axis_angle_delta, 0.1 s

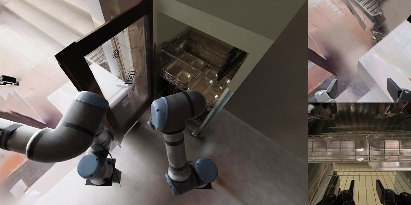R 529 -214 398, 72 -66 20, 68 73 0, 43. L 326 697 741, 46 9 -88, 24 -97 2, 88. Camera -113 -39 1314, 53 2 -85, 3 -100 0

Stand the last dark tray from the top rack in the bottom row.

right position: -3.6 -4.0 12.8; rotation: 0.62 0.58 -0.52 2.9; gripper: 4.4
left position: 0.0 0.0 0.0
